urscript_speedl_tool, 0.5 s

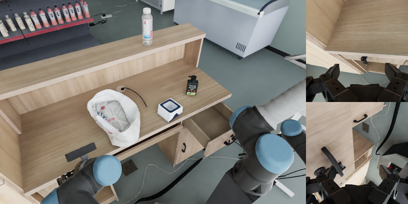R 462 892 526, -85 50 13, 34 73 -59, 85. L -292 677 298, -61 73 30, 69 30 66, 85. Camera 777, 0 71 70, 100 0 0

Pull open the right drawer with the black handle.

speedl(in_tool([-0.006, 0.008, -0.006, 0.00, 0.00, 0.00]), a=5) # right
rq_move(0) # right
speedl(in_tool([0.000, 0.000, 0.000, 0.00, 0.00, 0.00]), a=5) # left
rq_move(0) # left
